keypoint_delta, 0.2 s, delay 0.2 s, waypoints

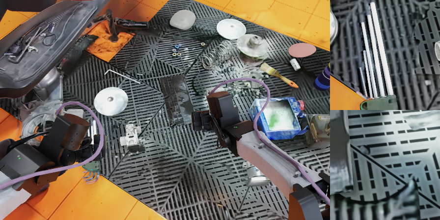R 159 733 416, -3 73 68, 99 -6 11, 93. L -235 649 283, -3 79 61, 100 2 3, 94. Camera 854, 0 86 51, 100 0 0

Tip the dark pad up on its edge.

R479505528496505494504501499 L528518505495498505496499496
